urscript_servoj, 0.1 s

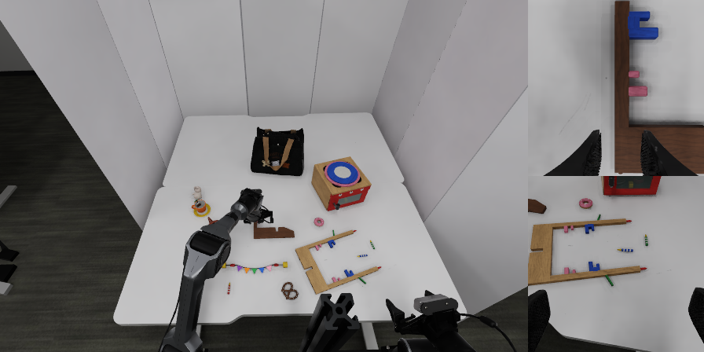R joints -3 0 -28 5 66 -11, 101 -285 237, 83 12 -55, 17 -98 5, 101. L joints -25 125 -100 9 54 -29, 465 133 65, 25 1 -97, 1 -100 0, 28. Camera -129 78 961, 68 1 -73, 0 -100 -2
servoj([-0.0489, -0.0052, -0.4882, 0.0920, 1.1451, -0.1925]) # right
rq_move(0) # right
servoj([-0.4298, 2.1780, -1.7435, 0.1612, 0.9350, -0.5113]) # left
rq_move(185) # left

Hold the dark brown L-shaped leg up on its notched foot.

servoj([-0.4245, 2.1969, -1.7450, 0.1621, 0.9130, -0.5110]) # left
